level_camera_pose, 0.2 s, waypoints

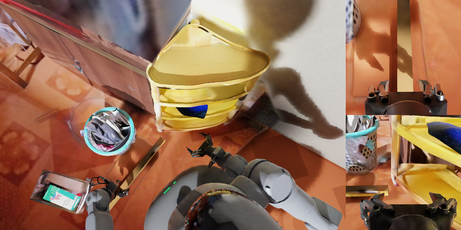R 101 1277 285, -58 61 54, 65 -5 76, 97. L -274 1458 65, 20 94 27, 80 0 -60, 64. Camera 1496, 0 95 31, 100 0 0
R525819321442561554565495576097 L432865266520594527580500440064

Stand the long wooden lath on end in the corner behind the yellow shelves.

L432866266520594527580500440058
